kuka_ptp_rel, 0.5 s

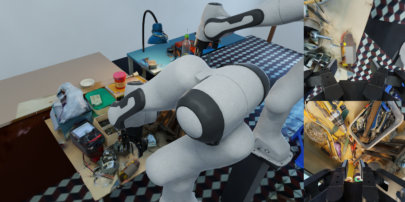R joints 15 -20 -5 -138 5 126 98, 460 -200 318, 12 12 -99, -71 70 0, 23. L joints -2 -33 6 -174 18 133 17, 253 341 141, -13 16 -98, -95 -30 8, 63. Camera -318 644 931, 64 -45 -62, -57 -82 0

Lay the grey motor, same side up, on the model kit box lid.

L: PTP_REL {A1 1.27, A2 6.52, A3 1.52, A4 -0.12, A5 1.65, A6 4.75, A7 -0.12}
L: GRIP(63.2)
